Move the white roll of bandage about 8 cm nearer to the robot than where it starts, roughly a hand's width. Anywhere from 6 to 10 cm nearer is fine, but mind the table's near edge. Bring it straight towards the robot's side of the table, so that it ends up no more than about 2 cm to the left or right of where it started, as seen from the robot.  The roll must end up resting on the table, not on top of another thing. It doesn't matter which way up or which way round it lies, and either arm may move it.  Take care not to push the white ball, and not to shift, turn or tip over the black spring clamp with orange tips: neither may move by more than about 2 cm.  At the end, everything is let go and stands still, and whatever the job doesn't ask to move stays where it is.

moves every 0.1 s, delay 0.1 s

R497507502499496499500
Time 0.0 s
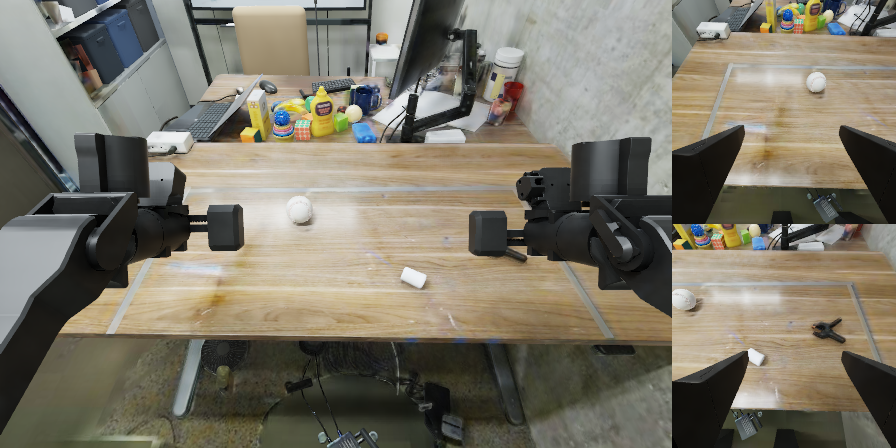C547 R573596339500569573600500499086 L449593342502567574600498499086

R494514505497491498500
R489526508495484497500
R486532510493480496500
R485536511492478496500
R486535511493477496500
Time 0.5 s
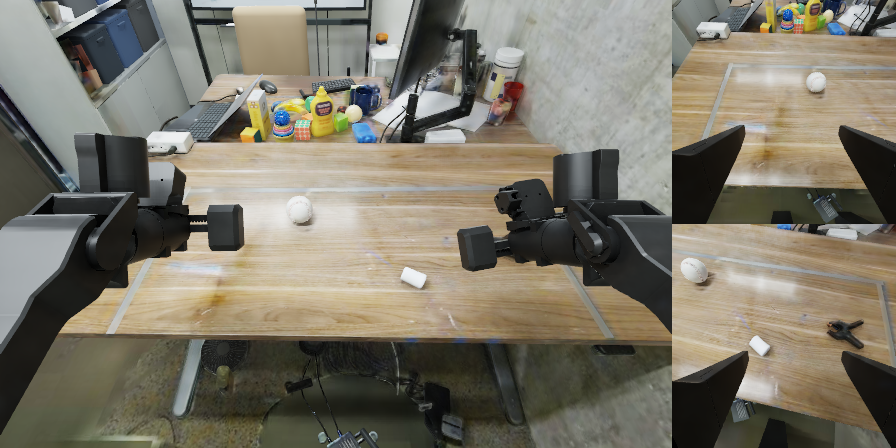C547 R568609343485576564597497526086 L449593342502567574600498499086

R485535511493477496500
R485535511493478496500
R486535511493478496500
R485534511493478496500
R485534510493478496500
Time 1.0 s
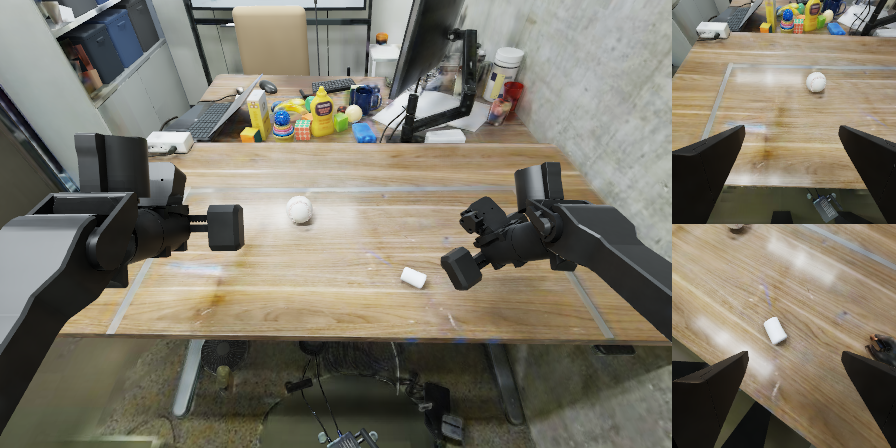C547 R562627348468584544580498561086 L449593342502567574600498499086

R485535510493478496500
R486531509494480497500
R487526508495482497500
R490520506496487497500
R493514504497490498500
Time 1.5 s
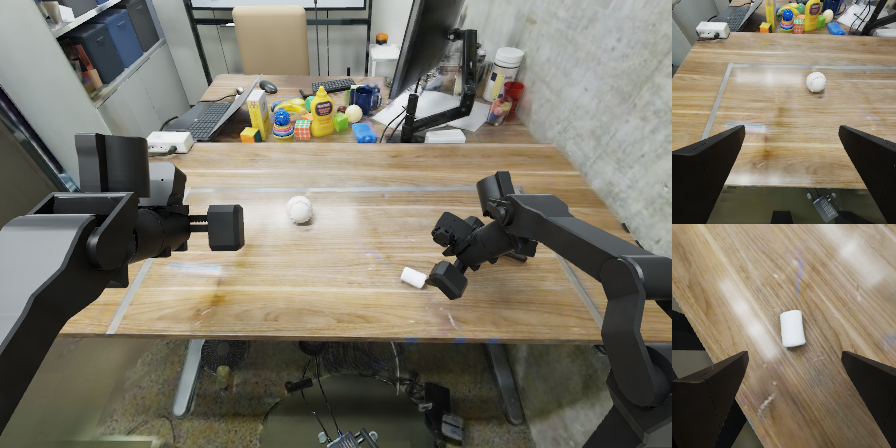C547 R555642352461589523556503583086 L449593342502567574600498499086

R496506502499495499500
R499502501
hold
hold
hold
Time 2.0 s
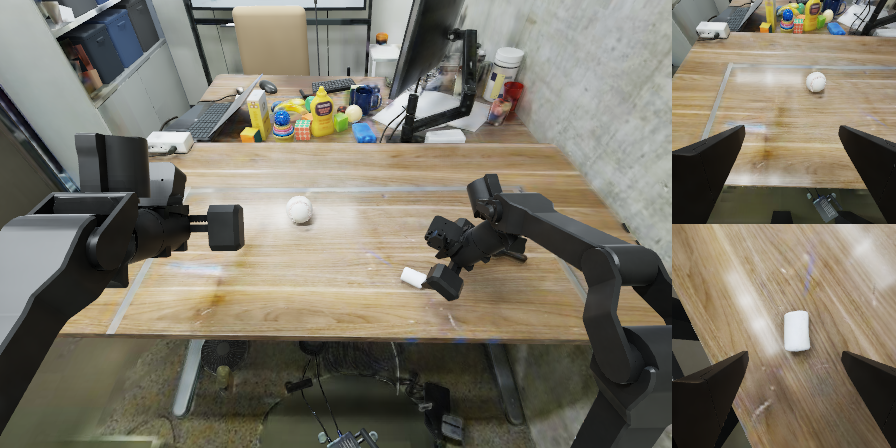C547 R555644352461590520552503585086 L449593342502567574600498499086

R497507504
R495513508
R492521511500499500500
R489526512
R489525510500499500500
R490521508
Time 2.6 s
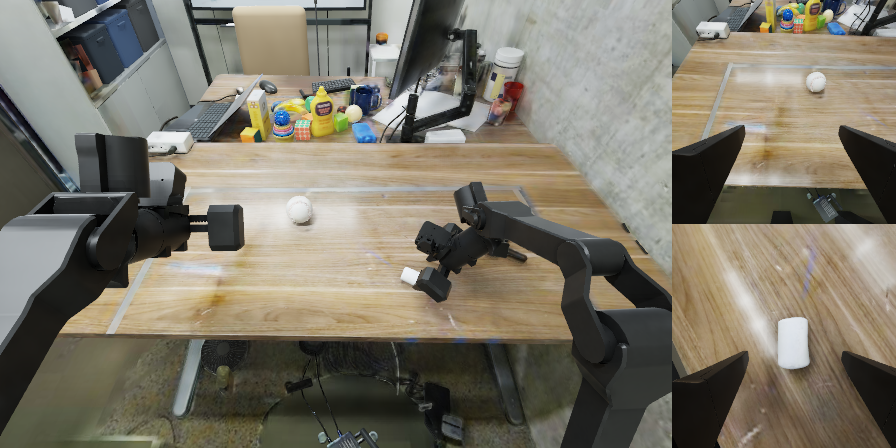C547 R550654357461590520551504586086 L449593342502567574600498499086

R494515505
R496510504
R497506502
R498503501
R499502500500500500460
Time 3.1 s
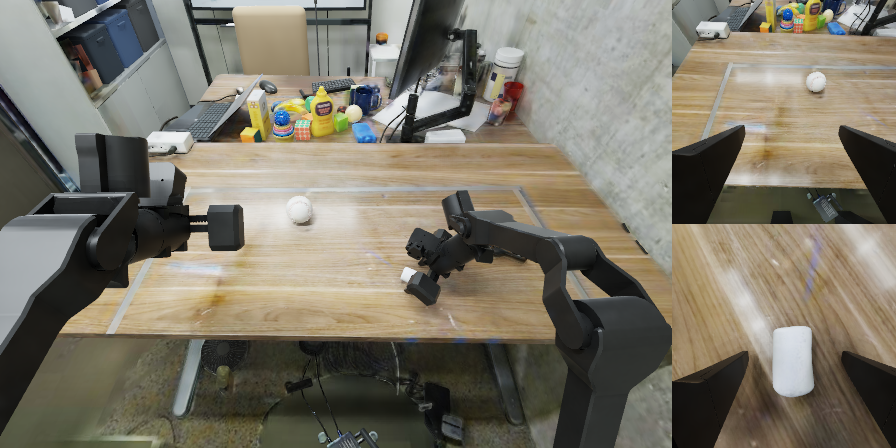C547 R548659358461590520551503586086 L449593342502567574600498499086

R499501500500499500460
R500500501501500500460
R500499501501500500460
R500500500500500500470
R500498501500499500473
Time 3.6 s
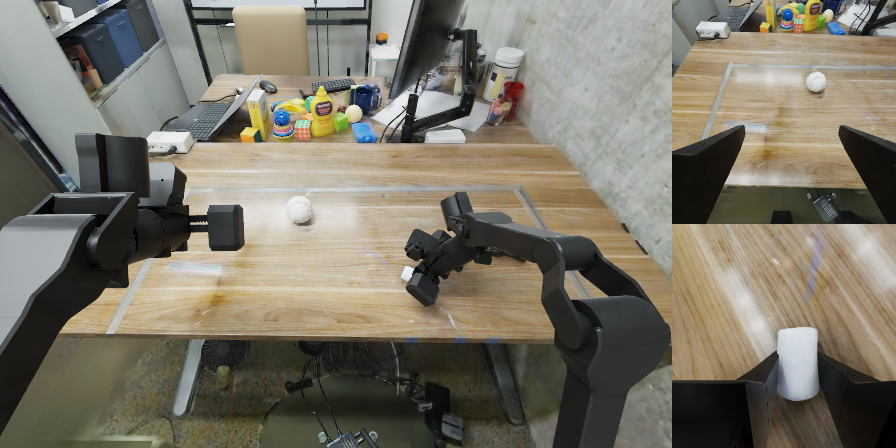C547 R548659358461590520551503586027 L449593342502567574600498499086

R500499500500500500474
R499499500500500500474
R499499500500500500474
R500492501
R500486500
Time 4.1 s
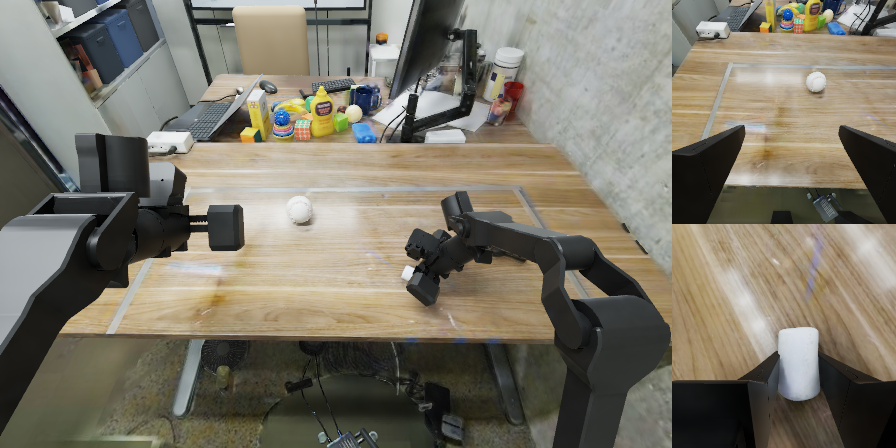C547 R548659358461590520551504586027 L449593342502567574600498499086

R500480498
R500479495
R500488495
R500496498
hold
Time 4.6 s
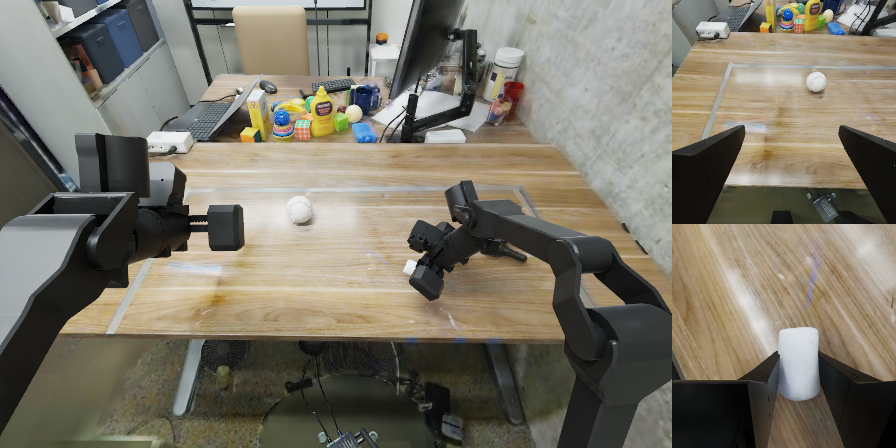C547 R548651357461590520551504586027 L449593342502567574600498499086

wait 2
R500500490
R500499481
R500502470
R500503463
R500511466
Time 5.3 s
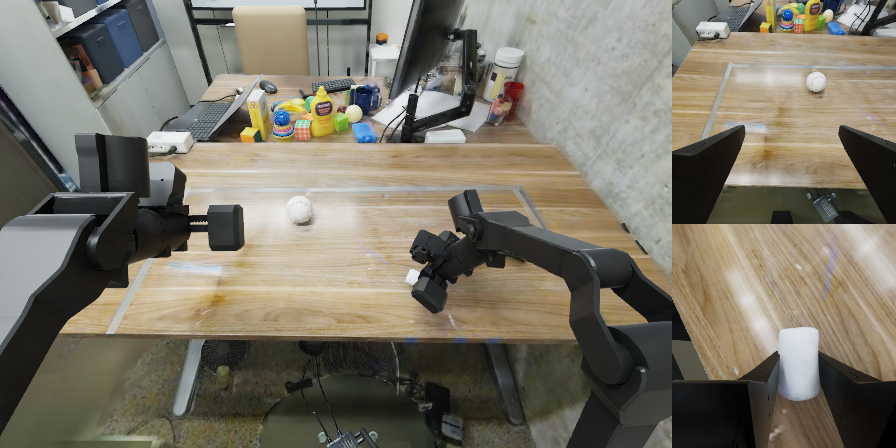C547 R548652346461590520551504586027 L449593342502567574600498499086

R499516473
R500516485
R500514492
R500509498
R500506500
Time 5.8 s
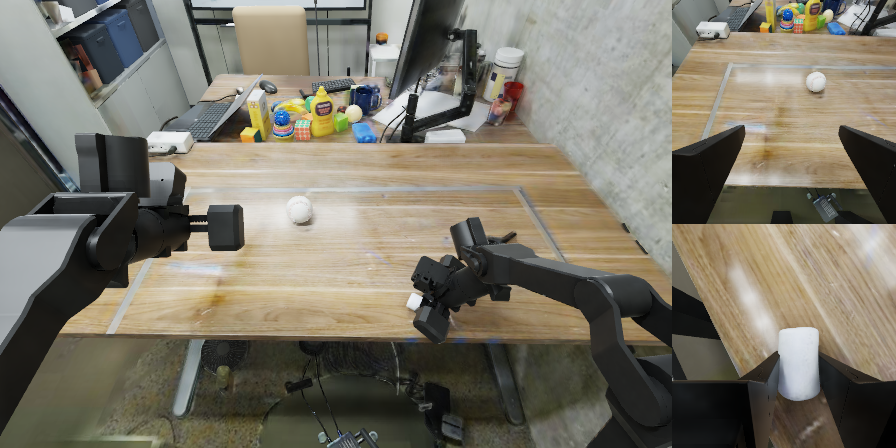C547 R548658338461590520551503586027 L449593342502567574600498499086

hold
hold
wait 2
R500499500501500500530
R500499500501500500530
R500500500500500500528
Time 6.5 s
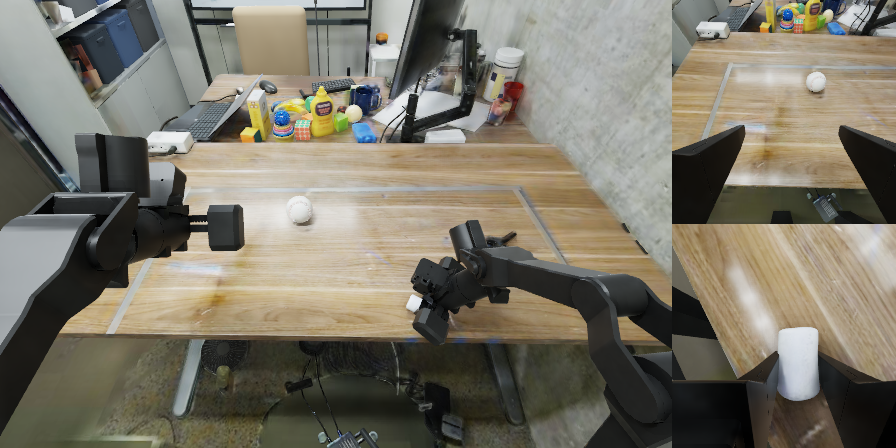C547 R548659338461590521551503586049 L449593342502567574600498499086

R500500500500500500507
hold
hold
hold
hold
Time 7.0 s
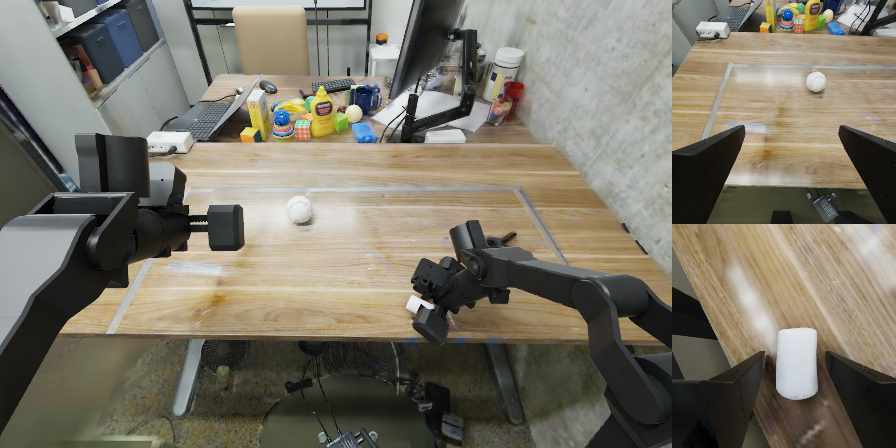C547 R548659338461590521551503586055 L449593342502567574600498499086

hold
R504489497500500500531
R508479494499500500531
R516463492500500500518
R519452489
R518454490
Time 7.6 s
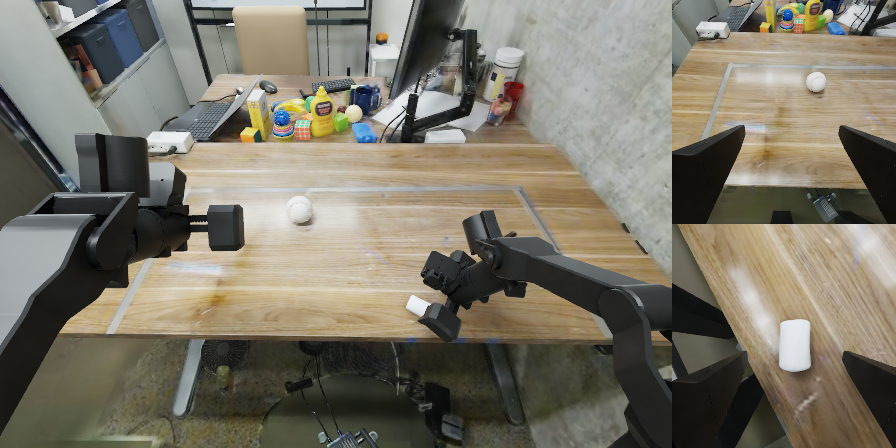C547 R554646336461590521551503586086 L449593342502567574600498499086

R514463491
R507482496
R502493499
hold
hold
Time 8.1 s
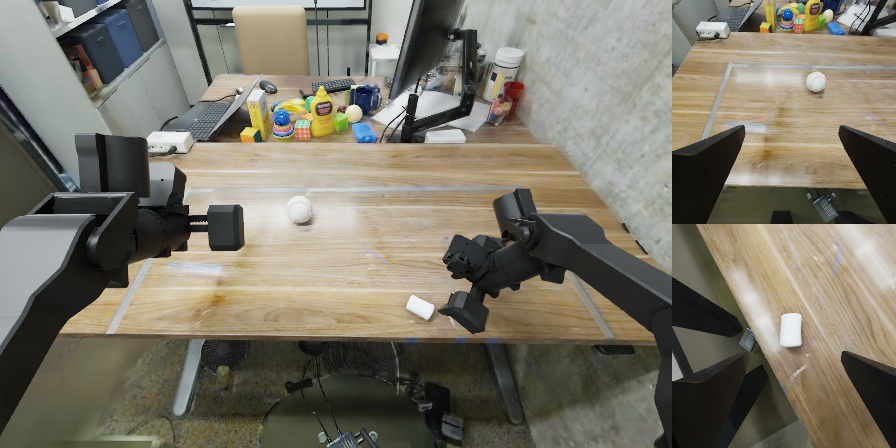C547 R557636334461590521551502586086 L449593342502567574600498499086

hold
hold
hold
hold
hold
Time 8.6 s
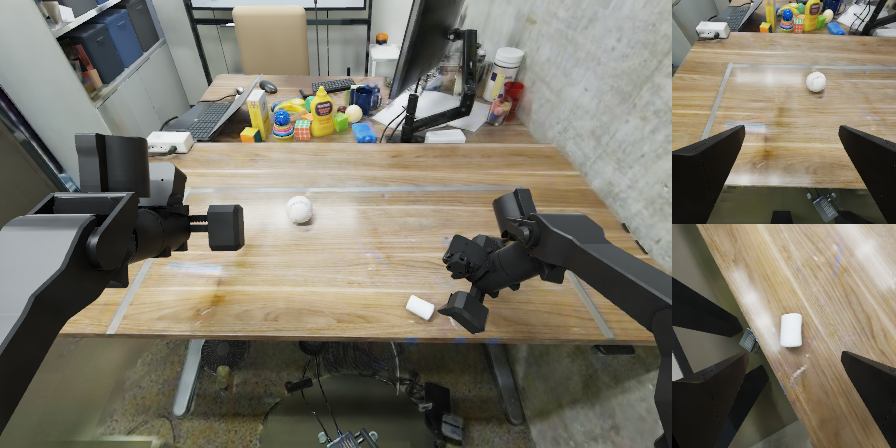C547 R557636334461590521551502586086 L449593342502567574600498499086

hold
hold
hold
hold
hold
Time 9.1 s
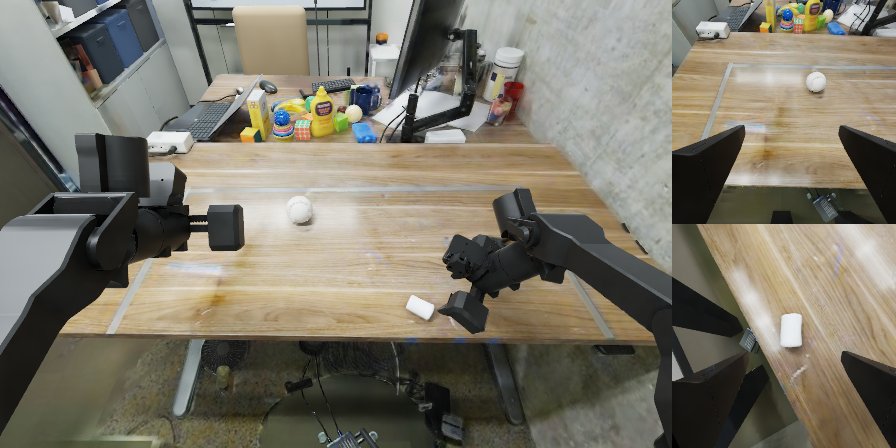C547 R557636334460589521551503586086 L449593342502567574600498499086

hold
hold
hold
hold
hold
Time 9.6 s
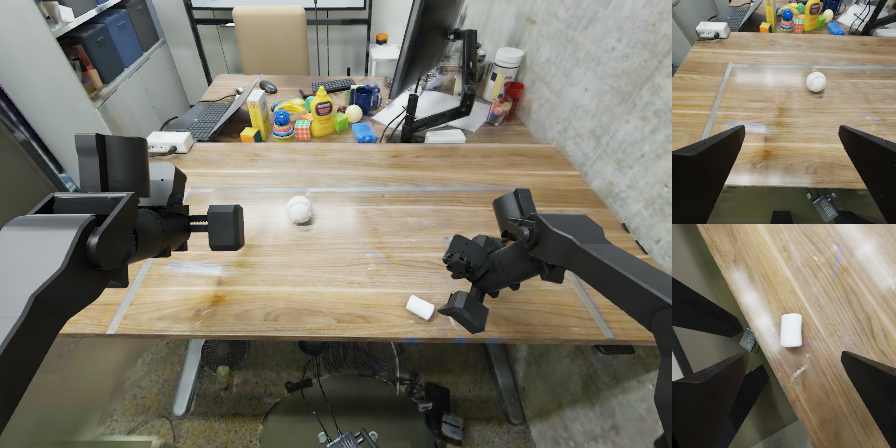C547 R557636334460590521551503586086 L449593342502567574600498499086

done
